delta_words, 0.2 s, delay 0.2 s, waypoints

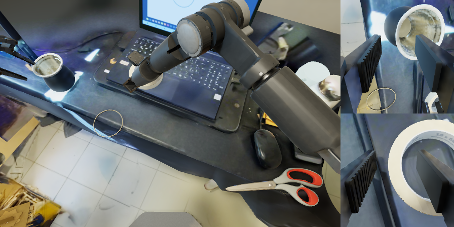R -104 491 331, -41 84 35, 65 0 76, 43. L -372 405 306, 13 95 28, 41 -31 86, 37. Camera 546, 0 91 41, 100 0 0

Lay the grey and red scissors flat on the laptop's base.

R up 10 near 5 tipaway 0 open 2 L near 1 tipaway 0 open 1
